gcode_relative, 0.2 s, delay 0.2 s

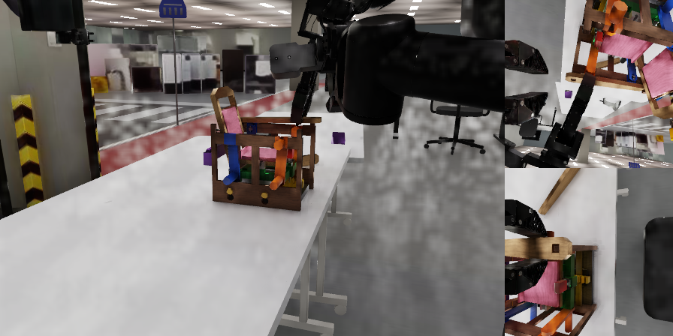R 343 -116 174, 25 0 -97, 3 100 0, 30. L 258 -16 235, 23 -88 -41, 16 -38 91, 26. Camera 174 842 318, 27 -92 -27, -96 -28 0

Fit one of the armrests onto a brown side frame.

T1 G91 G1 X0.3 Y0.2 Z0.6 A0.0 B0.0 C0.0 S0.0
T2 G91 G1 X0.0 Y0.0 Z0.0 A0.0 B0.0 C0.0 S25.9
